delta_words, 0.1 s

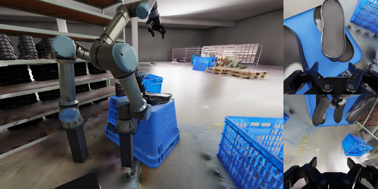R 134 -132 1028, 30 72 63, -77 -20 60, 87. L 6 333 997, 27 96 4, 34 -6 -94, 87. Camera 920, 0 32 95, 100 1 0

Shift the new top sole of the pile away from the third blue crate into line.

R right 0 tipaway 0 open 1 L right 28 down 24 away 9 tipaway 0 open 1
